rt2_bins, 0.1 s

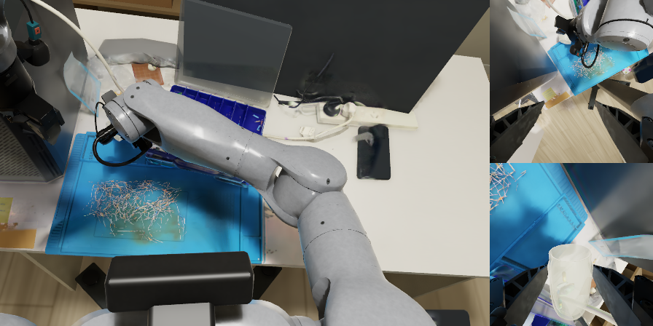R 515 137 69, 46 26 -85, 64 57 52, 56. L 345 232 310, 0 0 -100, -58 -81 -1, 83. Camera 1 0 843, 47 -16 -87, -7 -99 14

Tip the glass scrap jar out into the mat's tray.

0 130 129 124 123 125 138 118 128 128 128 128 128 128 0
